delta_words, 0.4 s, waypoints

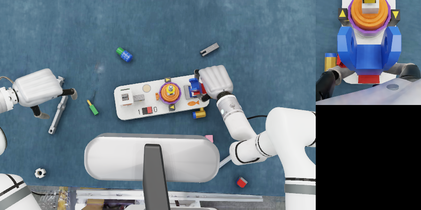R 130 1043 216, -45 89 -6, -16 -1 99, 35, tips -2 91 128, -16 122 152, -14 79 81, -30 80 71, -46 83 61. L -272 898 135, 31 86 -40, 80 -1 60, 77, tips 3 73 140, 17 144 150, 18 80 82, 34 81 71, 54 79 71. Camera 1120, 0 99 15, 100 0 0

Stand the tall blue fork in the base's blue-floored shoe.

R left 2 down 5 near 1 tipaway 0 close 35t500500500i500499500l500500500 L right 0 open 4t500500500i500499500
